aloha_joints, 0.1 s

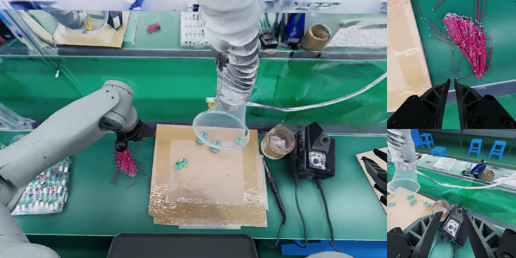R joints -144 -62 169 -128 31 44 70, 251 -405 309, 74 32 -59, 38 -93 -2, 38. L joints 45 -40 -23 -102 37 -52 -79, 361 181 56, -1 -2 -100, 18 98 -2, 12. Camera 110 -11 840, 35 1 -94, 2 -100 0
[0.777, -0.703, -0.408, -1.788, 0.639, -0.904, -1.382, 0.15, -2.507, -1.077, 2.949, -2.238, 0.536, 0.766, 1.218, 0.47]

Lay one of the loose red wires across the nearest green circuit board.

[0.766, -0.701, -0.396, -1.791, 0.653, -0.909, -1.385, 0.14, -2.507, -1.077, 2.949, -2.238, 0.536, 0.766, 1.218, 0.46]
